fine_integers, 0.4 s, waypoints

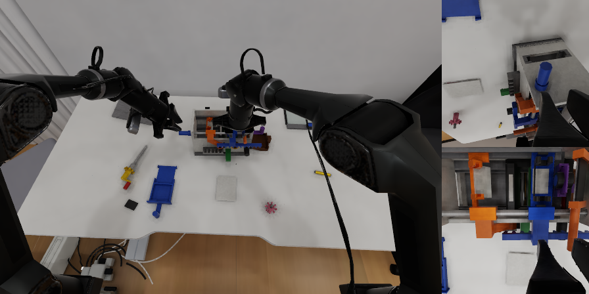R 419 -39 154, 18 1 -98, 5 -100 0, 29. L 442 148 156, 16 -45 -88, 98 0 18, 22. Camera 22 -2 684, 54 2 -84, 3 -100 0
41899,-3884,15427,-31229,-795,-2850,2928,44193,14839,15570,19295,18513,-2739,2214

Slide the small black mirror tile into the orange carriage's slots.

38327,-19744,19086,-29281,-165,-4687,2804,39035,18278,13802,24287,14924,904,5760
